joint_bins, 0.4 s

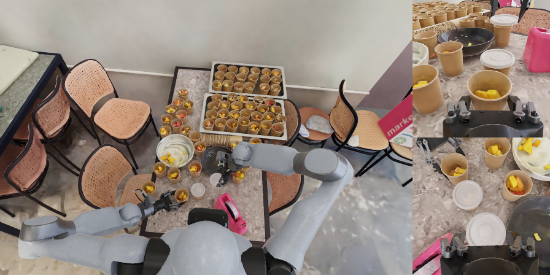R joints -118 -64 68 104 80 -25 -31, 433 -40 134, 3 32 -95, 100 -2 3, 74. L joints 22 -9 62 -117 -50 -10 -1, 363 136 40, 52 -70 -50, -80 -59 0, 64. Camera -101 6 1298, 56 2 -83, 7 -100 2

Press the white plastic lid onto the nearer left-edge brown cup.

96 89 165 116 118 126 129 182 128 128 128 128 128 128 128 153
